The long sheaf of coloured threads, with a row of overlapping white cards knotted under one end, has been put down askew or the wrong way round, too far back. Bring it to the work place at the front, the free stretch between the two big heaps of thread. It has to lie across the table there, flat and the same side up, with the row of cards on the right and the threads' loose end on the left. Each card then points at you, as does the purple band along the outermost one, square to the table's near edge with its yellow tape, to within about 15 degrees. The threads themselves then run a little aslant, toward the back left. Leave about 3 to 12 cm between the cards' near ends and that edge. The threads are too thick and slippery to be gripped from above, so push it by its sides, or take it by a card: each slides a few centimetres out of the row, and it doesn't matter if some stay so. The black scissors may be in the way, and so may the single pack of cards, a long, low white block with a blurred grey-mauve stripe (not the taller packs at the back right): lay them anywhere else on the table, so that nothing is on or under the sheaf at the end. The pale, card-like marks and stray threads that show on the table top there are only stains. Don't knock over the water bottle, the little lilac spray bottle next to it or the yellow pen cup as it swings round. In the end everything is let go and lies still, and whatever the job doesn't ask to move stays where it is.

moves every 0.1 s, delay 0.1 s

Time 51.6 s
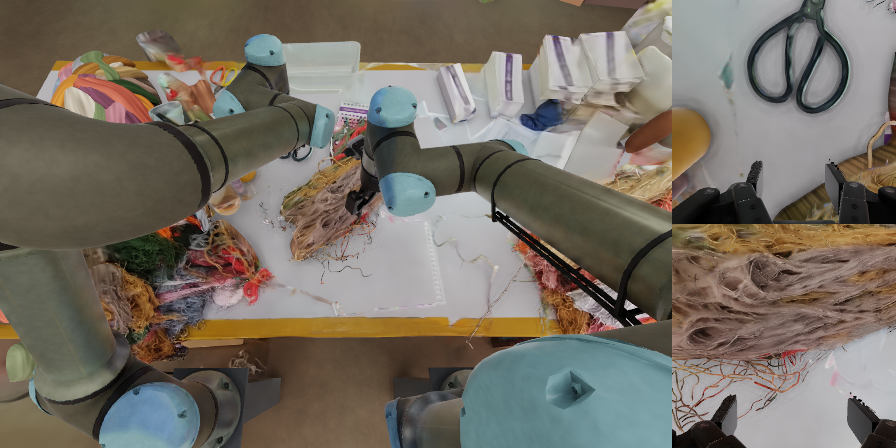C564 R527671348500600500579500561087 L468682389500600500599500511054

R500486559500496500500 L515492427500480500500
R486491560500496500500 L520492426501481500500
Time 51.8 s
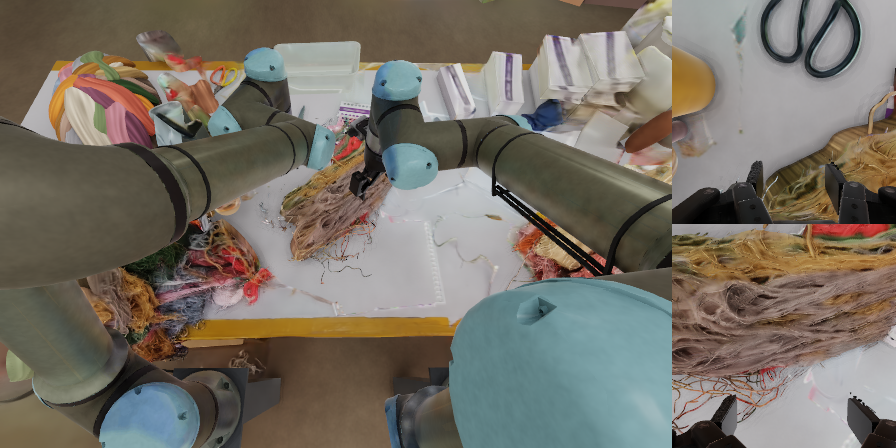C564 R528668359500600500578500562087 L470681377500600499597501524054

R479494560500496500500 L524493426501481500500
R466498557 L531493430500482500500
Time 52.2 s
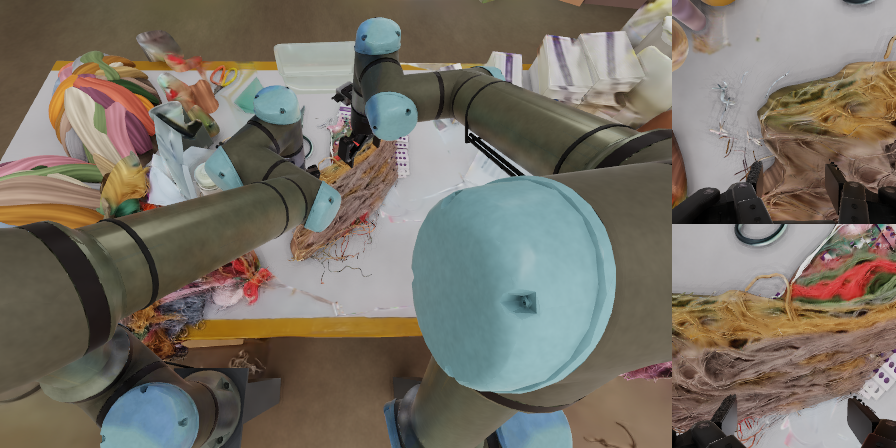C564 R519666380500600501576500566087 L479678350499600500589501546054

R450506543500497500500 L544493444500488500500
R445508534 L548492455500491500500
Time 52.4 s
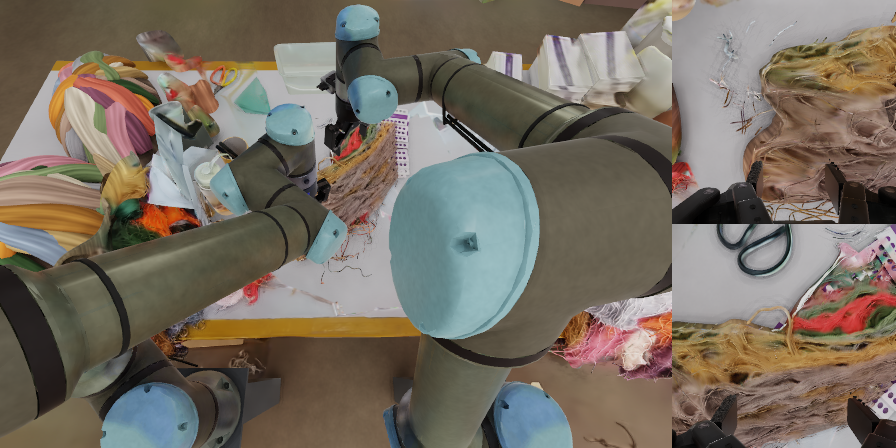C564 R511666389500600501574499567087 L486677339500600500584500554054

R445510529 L549492461500494500500
R464508516 L532494478
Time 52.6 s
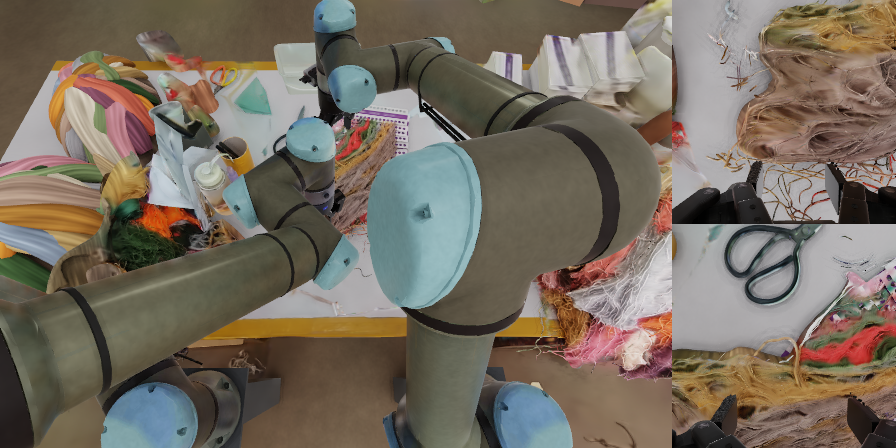C564 R501667395500600501574499568087 L495676331500600500581500558054

R485504507 L514497490
hold
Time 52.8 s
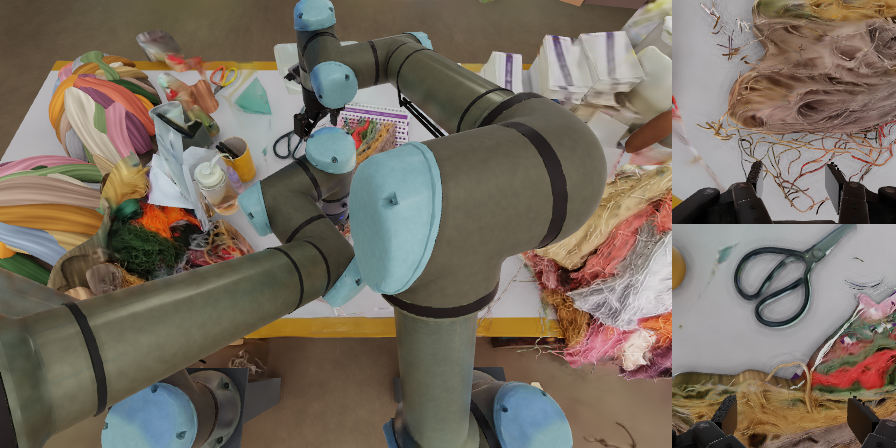C564 R494669398500600501574499568087 L501675327500600500580500559054

hold
hold
R493520499499499500460 L507515500500500500460
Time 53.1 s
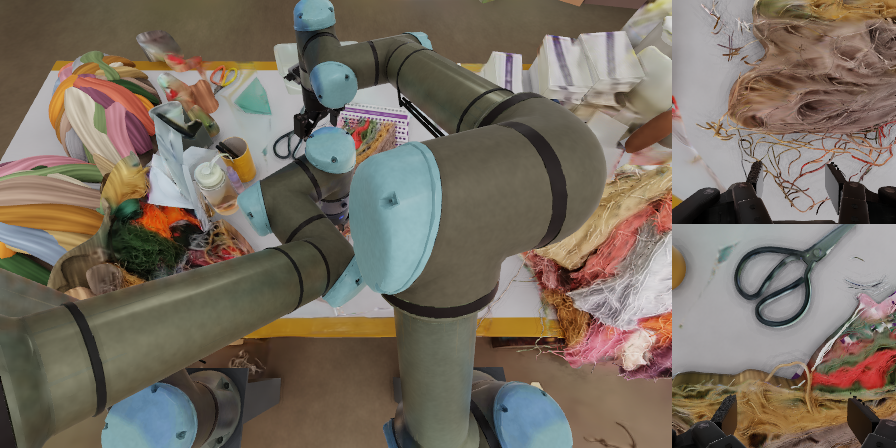C564 R494669398500600501574500568087 L501675327500600500580500559054

R486539497499499500460 L512531500500499500460
R483554496499499500460 L516544500500499500460
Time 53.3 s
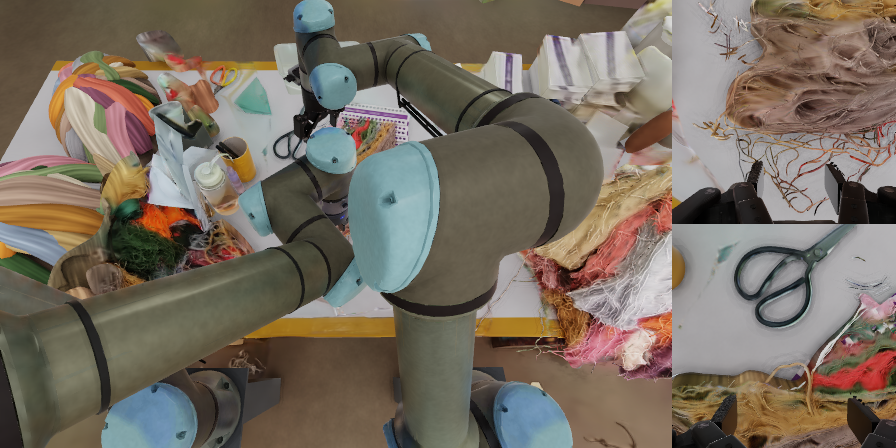C564 R493672398500600500573500568080 L502678328500600500580500559044

R487554496500500500460 L514544500500499500464
R493549498500500500460 L511539499500500500480
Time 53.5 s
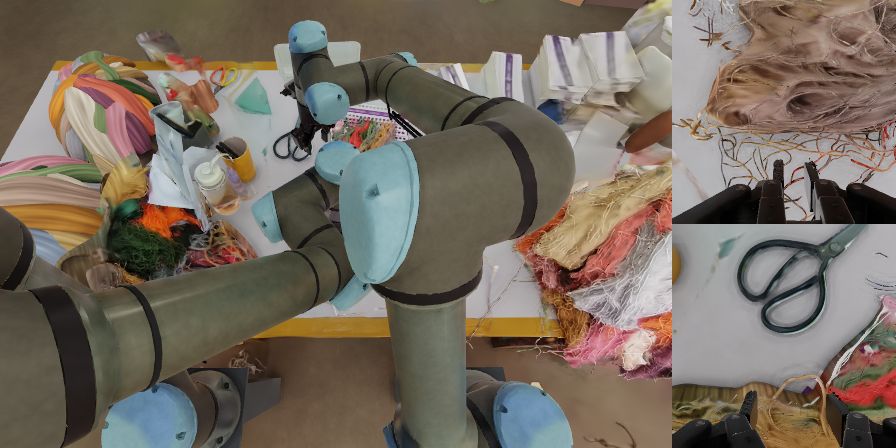C564 R490682397500600500573500568053 L505685328500600500580500560016

R497545499500500500460 L507534499500500500486
R500536499499500500461 L504528499
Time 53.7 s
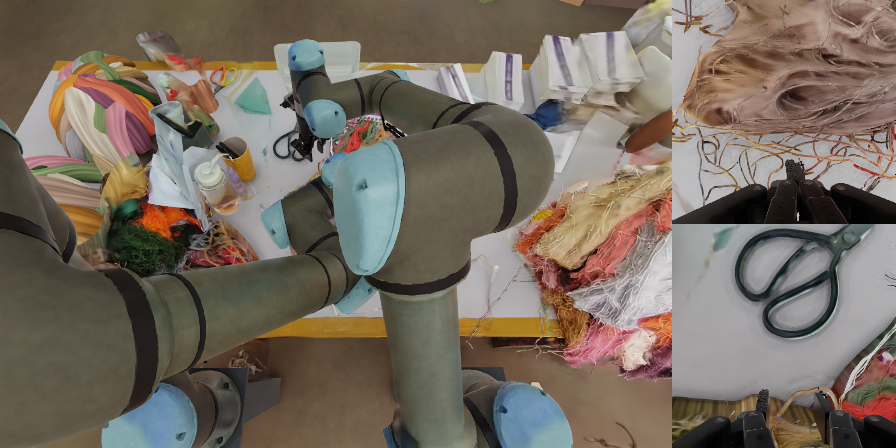C564 R489690397500600500573500568032 L507692328501600500580499560000

R500532499499500500476 L503526499
R503525496499500500491 L500522502
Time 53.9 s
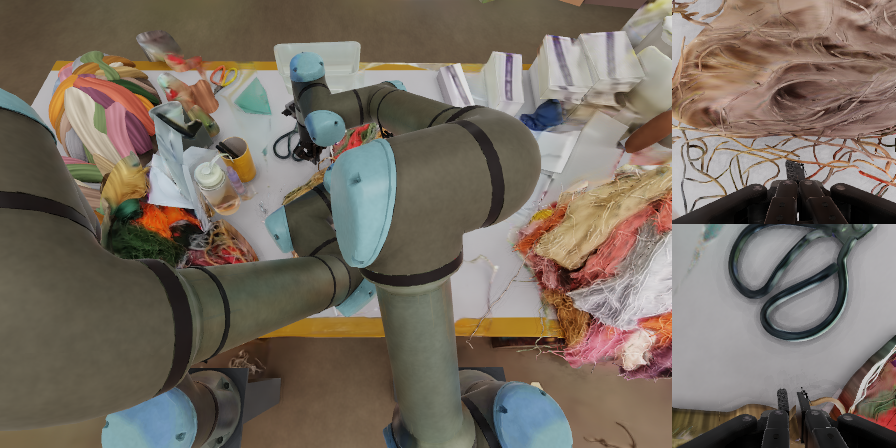C564 R488696397500600500573500568005 L508697328501600500580499560000

R505522494 L497519505
R510513490 L493511510
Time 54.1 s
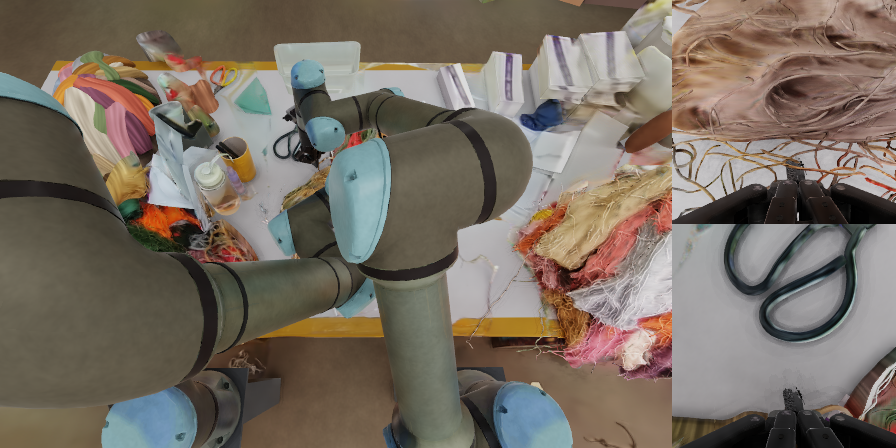C564 R489701397500600500573500568000 L508701328501600500580499560000

R512507488 L492505512
R510502489500502500500 L489500506500502500500
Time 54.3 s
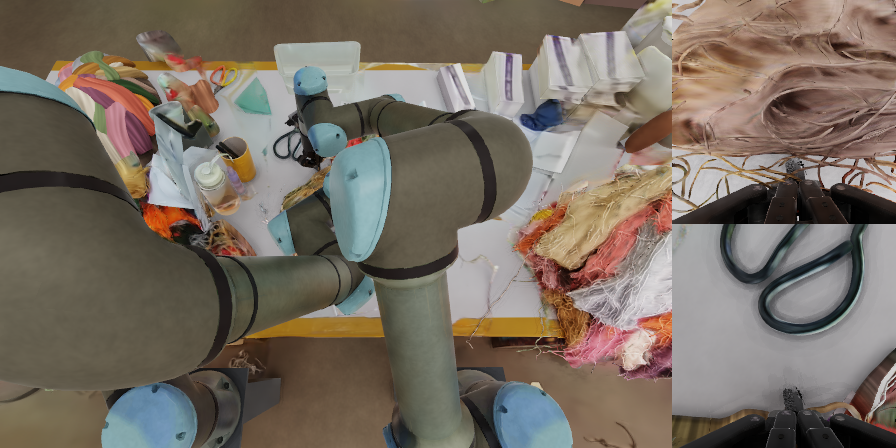C564 R490703395500600499573501568000 L507703330501600500580499560000

R506499494501505500500 L487501498499505501500
R505499495501509500500 L484501491499509501500
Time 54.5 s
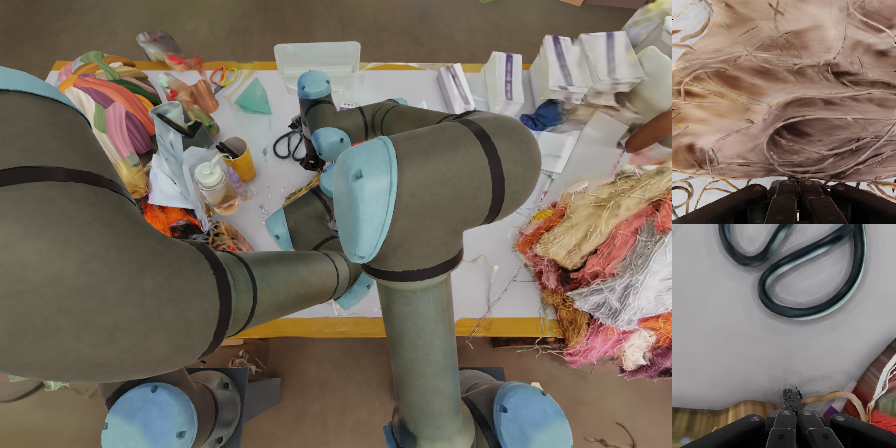C564 R492704393500600499574501567000 L505703331500600500581500559000

R506499493500511500500 L481501490500511500500
R508499491500513500500 L477500488500513500500
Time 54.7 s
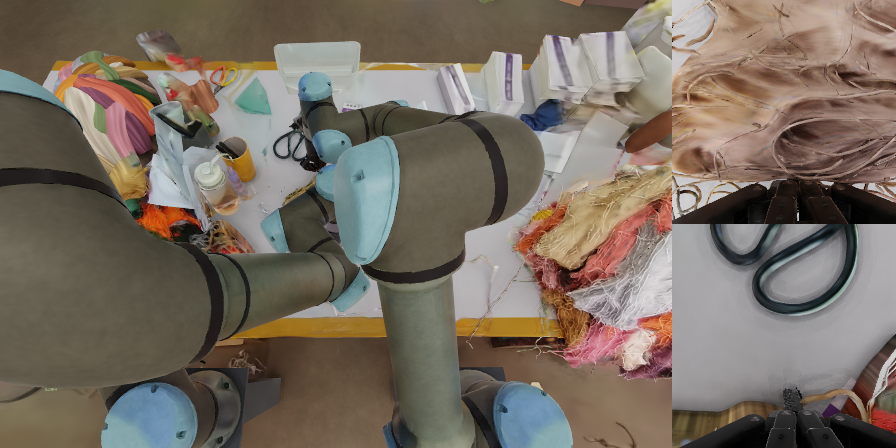C564 R493704392500600500578500563000 L502703330500600499584500554000

R508499491500514500500 L476500489500514500500
R510499490500515500500 L476500490500515500500
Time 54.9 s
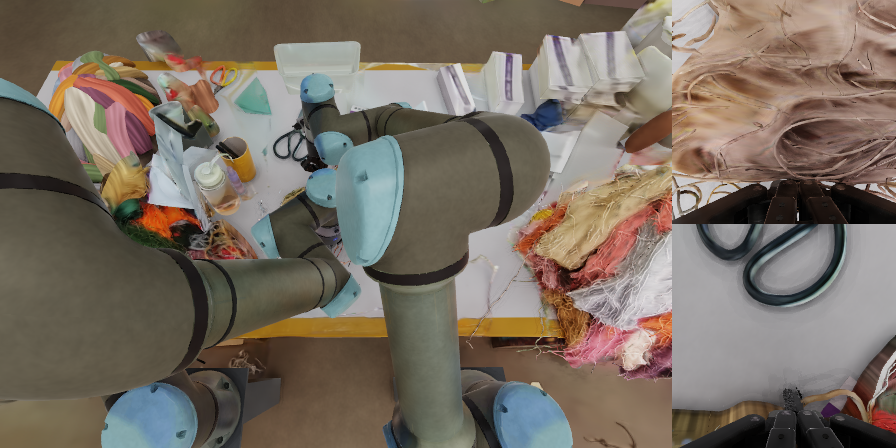C564 R494703390500600500583500556000 L498703327500600500588500547000

R510499490500515500500 L476500491501515500500
R511499489500515500500 L478500492501514500500
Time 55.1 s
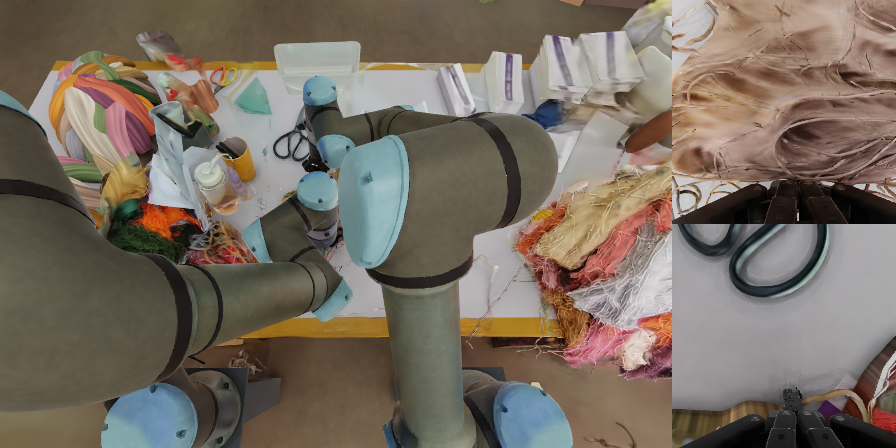C564 R495703389500600500587500548000 L493703326500600499592500538000

R511499489500515500500 L478500494500514500500
R512499489500515500500 L479500496500514500500
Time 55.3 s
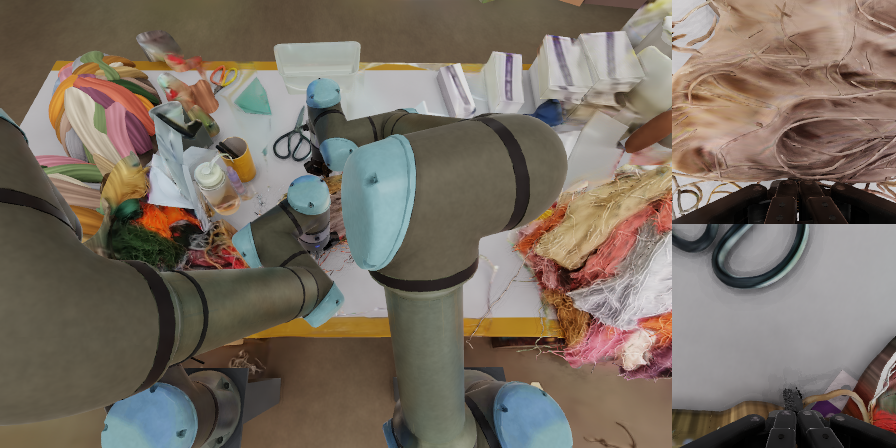C564 R497703387500600500592500540000 L490703324500600500595500530000

R512500489500514500500 L480500497500515500500
R513500489500514500500 L482500497500514500500
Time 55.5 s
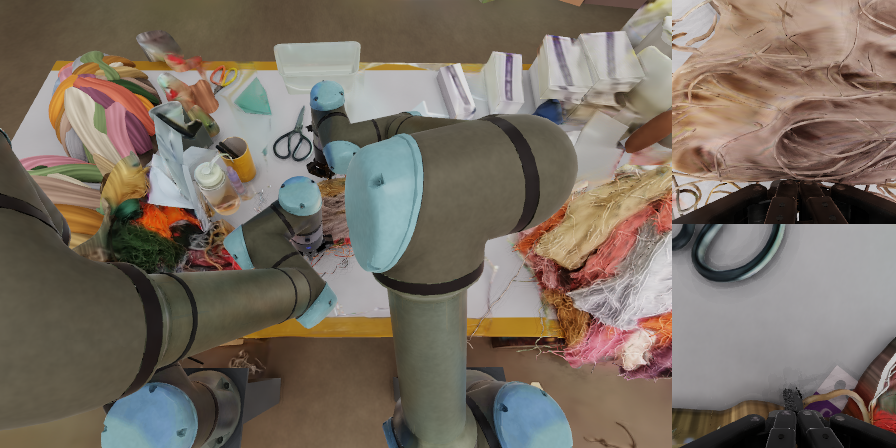C564 R499703385500600500595500531000 L486703323500600500598500521000

R513500488500514500500 L482500499500514500500
R514499488499515500500 L483500500500514500500
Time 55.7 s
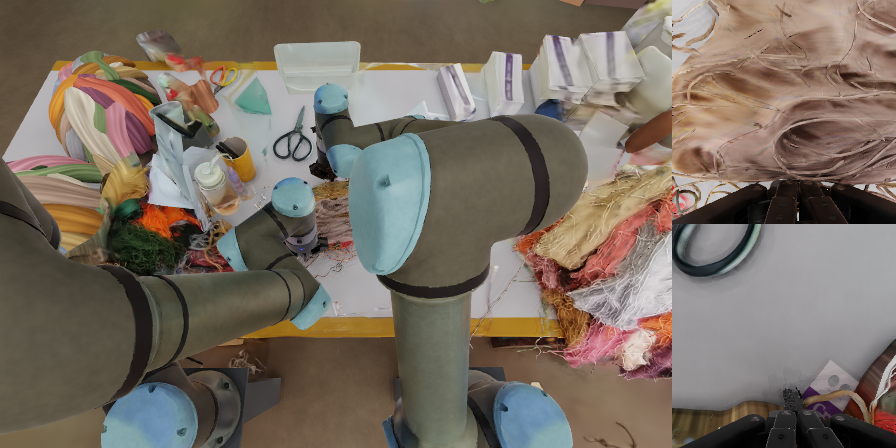C564 R502703383500600500597500523000 L483703323500600499599500512000

R514499488500515500500 L484500501501515500500
R515499488500515500500 L485500502501514500500
